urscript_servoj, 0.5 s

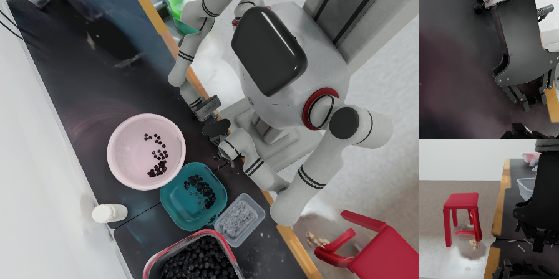R joints 16 111 -128 -58 -76 -58 67, 168 36 17, -15 85 -50, 98 18 0, 22. L joints -40 -106 139 100 133 85 -155, 201 76 26, -2 -11 -99, -98 20 0, 0. Camera 346 219 1046, -13 -22 -97, -86 50 0
servoj([0.2836, 1.9438, -2.2367, -1.0144, -1.3344, -1.0165, 1.1715]) # right
rq_move(165) # right
servoj([-0.7003, -1.8492, 2.4328, 1.7461, 2.3281, 1.4858, -2.7005]) # left
rq_move(254) # left

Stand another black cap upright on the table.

servoj([0.2713, 1.8568, -2.2484, -1.1554, -1.3536, -1.0139, 1.2878]) # right
rq_move(169) # right
servoj([-0.5974, -1.7398, 2.3863, 1.8166, 2.2517, 1.3974, -2.5932]) # left
rq_move(255) # left
